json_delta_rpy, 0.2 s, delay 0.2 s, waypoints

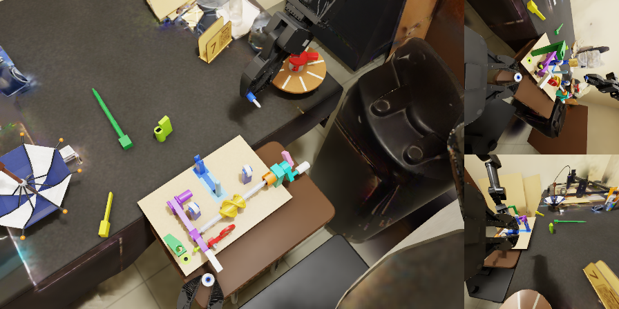R 471 -93 154, -6 70 -71, 1 -71 -71, 13. L 232 174 2, 55 -67 -50, -77 -63 -1, 24. Camera 134 182 787, 35 -24 -91, -58 -82 0

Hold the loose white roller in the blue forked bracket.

{"right": {"position": {"x": 0.1, "y": -0.1, "z": 0.4}, "rotation": {"roll": -0.1, "pitch": 0.1, "yaw": -0.2}, "grip": 0.00}, "left": {"position": {"x": 0.8, "y": 0.3, "z": 17.6}, "rotation": {"roll": -0.3, "pitch": -0.2, "yaw": 0.7}, "grip": 0.00}}
